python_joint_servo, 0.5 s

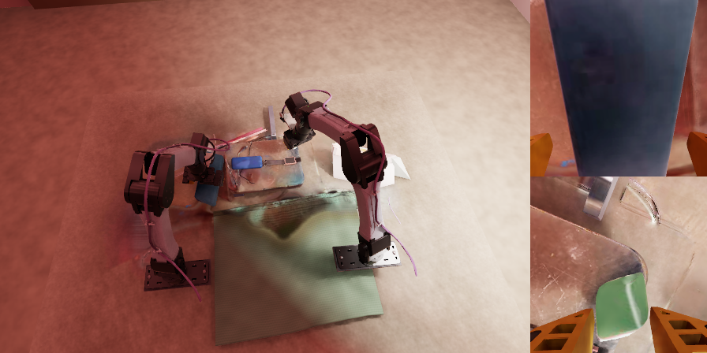R joints 21 127 99 -48 -1 -4, 450 -132 35, 23 11 -97, 42 -91 0, 36. L joints -13 116 66 -35 0 -2, 345 229 -35, 7 -2 -100, -19 -98 0, 93. Camera -161 27 948, 46 -3 -89, -9 -100 -2
right.servo_j([0.372, 2.218, 1.733, -0.833, -0.019, -0.063])
right.gripper.move(0.036)
left.servo_j([-0.230, 2.017, 1.144, -0.620, 0.003, -0.042])
left.gripper.move(0.093)

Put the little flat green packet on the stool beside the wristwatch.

right.servo_j([0.366, 2.235, 1.711, -0.793, -0.036, -0.129])
right.gripper.move(0.022)
left.servo_j([-0.231, 2.067, 1.113, -0.530, 0.007, -0.044])
